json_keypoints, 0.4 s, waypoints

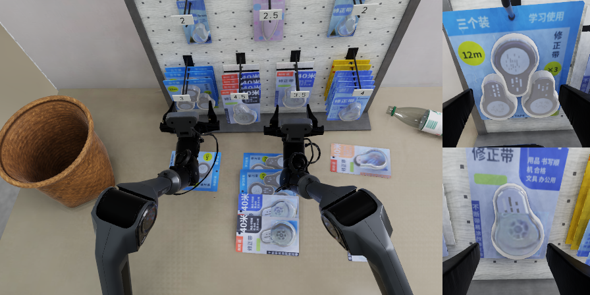R 574 -79 119, 100 0 0, 0 -100 1, 79. L 551 206 170, 100 5 -4, 5 -100 -1, 99. Camera 4 -2 927, 48 13 -87, 8 -99 -11
{"right": {"points": [453.8, -79.1, 119.8, 573.8, -29.5, 118.8, 573.8, -128.6, 120.2]}, "left": {"points": [431.1, 200.6, 175.7, 553.7, 146.8, 170.1, 548.0, 265.8, 170.8]}}

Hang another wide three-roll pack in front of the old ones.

{"right": {"points": [363.6, -96.7, 150.0, 462.7, -20.4, 108.4, 490.8, -123.7, 128.7]}, "left": {"points": [374.0, 214.4, 194.3, 481.3, 150.0, 146.1, 496.3, 265.6, 173.6]}}
